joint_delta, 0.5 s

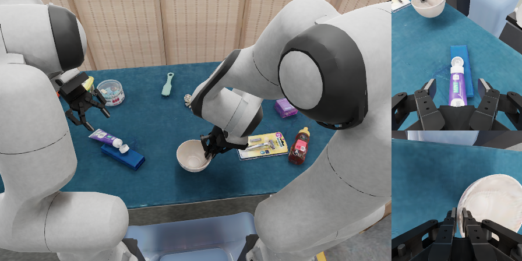R joints 14 -1 11 -160 53 153 107, 318 -72 74, -10 35 -93, -5 93 36, 8. L joints -2 22 24 -119 -29 98 119, 429 309 133, -40 -55 -74, -81 59 0, 64. Camera -200 0 871, 62 -3 -79, -4 -100 0

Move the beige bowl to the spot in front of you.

R511540512497566548442493 L500500500500502500497501
